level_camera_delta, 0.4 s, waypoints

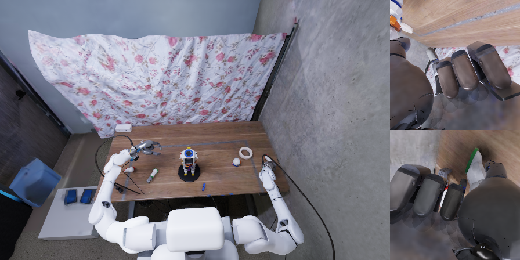R 592 1246 616, 54 83 -11, -35 11 -93, 43, tips -49 -129 238, -48 -183 242, -20 -140 138, -1 -142 133, 16 -149 128. L -246 1037 678, 67 73 -12, 6 10 99, 29, tips -85 142 213, -84 184 218, -43 152 124, -25 150 119, -8 162 111. Camera 1284, 1 76 65, 100 -1 0

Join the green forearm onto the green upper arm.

R500507501501499500479t503492498i503506498 L500499500500500500502t500501500i500499500m500500500
